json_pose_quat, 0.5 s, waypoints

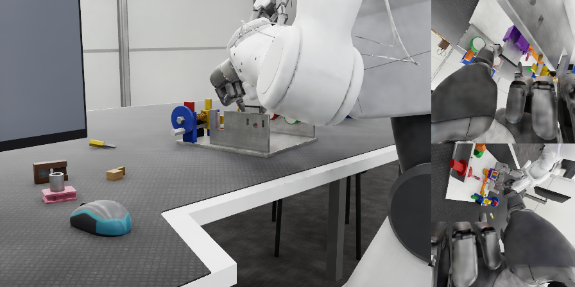R 460 -212 266, -51 41 -76, -86 -15 49, 56, tips -58 -64 198, -55 -131 199, -28 -79 94, -8 -80 88, 11 -86 81. L 354 -6 88, 4 -48 -87, 99 13 -3, 38, tips -51 76 191, -51 126 193, -26 85 90, -5 87 85, 13 92 75. Camera -397 926 251, 67 -72 -20, -73 -68 0
{"right": {"position": [0.460, -0.212, 0.266], "rotation": [0.029, 0.674, -0.652, -0.347], "gripper": 0.056, "thumb": [-0.058, -0.064, 0.198], "index": [-0.055, -0.131, 0.199], "middle": [-0.028, -0.079, 0.094], "ring": [-0.008, -0.080, 0.088], "little": [0.011, -0.086, 0.081]}, "left": {"position": [0.354, -0.006, 0.088], "rotation": [0.180, 0.635, 0.731, -0.174], "gripper": 0.038, "thumb": [-0.051, 0.076, 0.191], "index": [-0.051, 0.126, 0.193], "middle": [-0.026, 0.085, 0.090], "ring": [-0.005, 0.087, 0.085], "little": [0.013, 0.092, 0.075]}}

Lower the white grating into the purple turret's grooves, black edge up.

{"right": {"gripper": 0.058, "index": [-0.055, -0.130, 0.199]}, "left": {"position": [0.354, -0.006, 0.081], "rotation": [0.178, 0.634, 0.732, -0.174], "gripper": 0.024, "thumb": [-0.052, 0.075, 0.192]}}
